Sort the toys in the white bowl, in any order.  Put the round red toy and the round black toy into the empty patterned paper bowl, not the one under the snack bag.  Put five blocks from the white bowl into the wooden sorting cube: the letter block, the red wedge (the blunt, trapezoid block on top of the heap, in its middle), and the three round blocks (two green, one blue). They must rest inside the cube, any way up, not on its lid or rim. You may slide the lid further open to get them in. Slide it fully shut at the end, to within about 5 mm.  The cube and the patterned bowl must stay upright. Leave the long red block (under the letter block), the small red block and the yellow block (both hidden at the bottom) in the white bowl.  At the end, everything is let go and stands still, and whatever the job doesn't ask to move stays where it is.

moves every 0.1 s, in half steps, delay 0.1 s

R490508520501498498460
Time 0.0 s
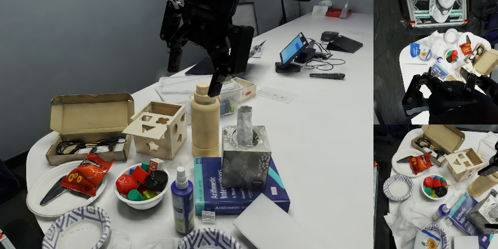C532 R501542344477597500433484572088e417464278

R481516539501496498460
R472530562502494496460
R464540578503494495460
R466540573502496496460
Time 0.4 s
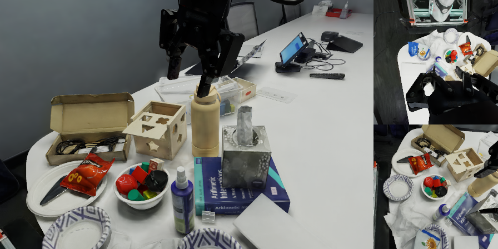C532 R498545350478598499430485570057e417463279

R464542574503496495460
R466544574503494495460
R461546579504494493461
R471534559504496496469
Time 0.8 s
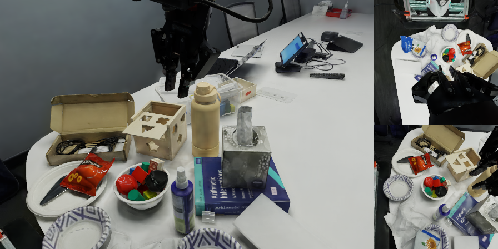C532 R493551360481598498426487566022e418463281

R470534561504496496478
R470536565504494496487
R467542575505494494500
R473534560504496496500
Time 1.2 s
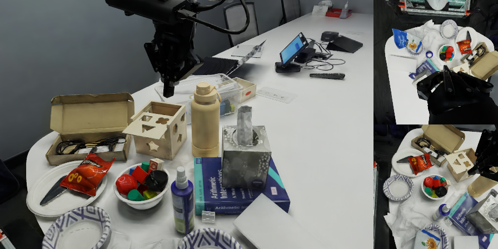C532 R489556369484599499423488563000e419463284

R473536565503494495500
R474538570504494496500
R472542580505492494500
R477534565504494496500
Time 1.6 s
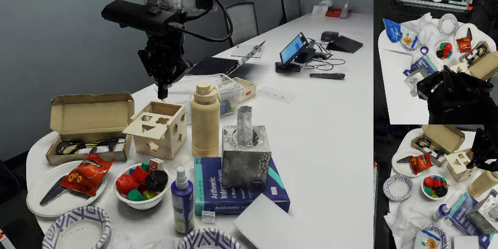C532 R485562378487599499420490559000e421462288

R478538567504494496500
R479538570504494496500
R478542581505492494500
R483532567504494496500
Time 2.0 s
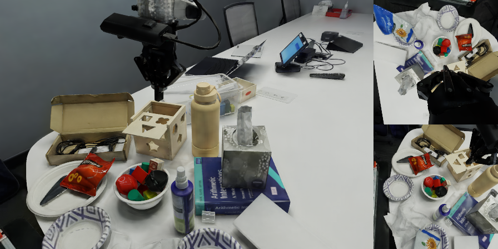C532 R481568387490600500417492555000e424462293

R484534573504494496500
R488534579504492496500
R489536590505490494500
R491528573504494496500
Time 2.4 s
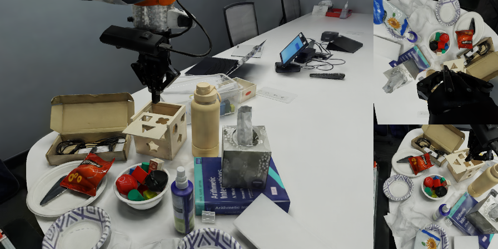C532 R478573397493600501414493550000e426463299

R493532577503494495500
R496534581504492493500
R497538592504490491500
R500530573504492493500
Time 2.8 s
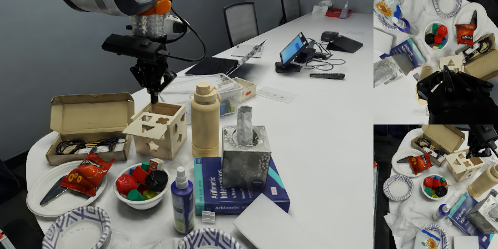C532 R476579407495600503411494546000e430464307

R501532579501492494500
R504534582502492492500
R505538594504492491500
R505530576504494493500
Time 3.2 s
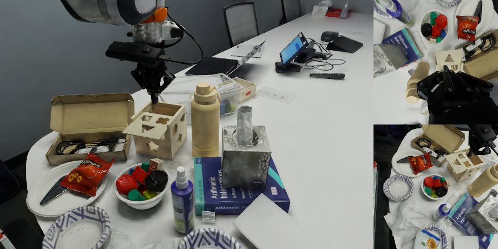C532 R475584417498600504409496541000e433466315

R503534580503494495500
R505534585503492495500
R506534588504492493500
R503536589504494493500
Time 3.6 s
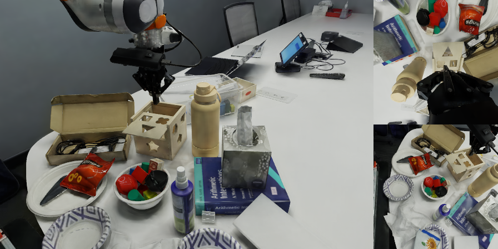C532 R474589426499600506407497537000e436470323

R502534581503494495500
R504528573503496495500
R506522561503496495500
R507516553
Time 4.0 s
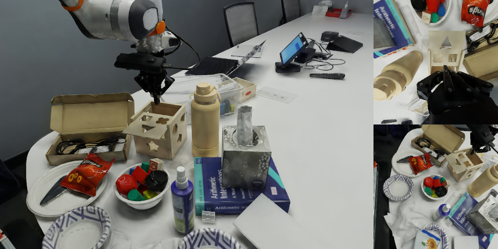C532 R474595435500600507406498534000e439474330

R507512546
R505508540
R505506536
R506506534502500496500
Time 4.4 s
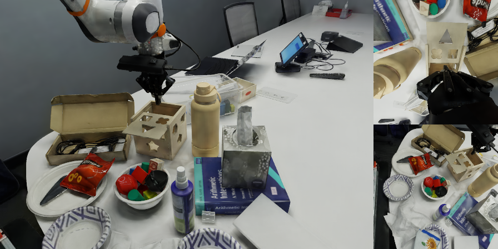C532 R474597440501600507406498534000e440476334

R505506531
R505506531
R505502527
R505500522
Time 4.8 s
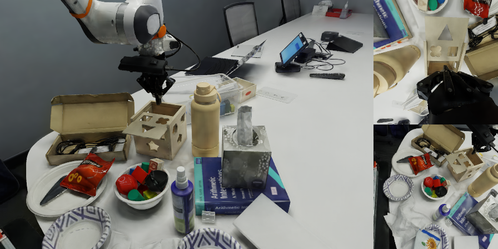C532 R474598442501600507406499533000e441478336

R505498516
R505496513
R505496512
R504496511
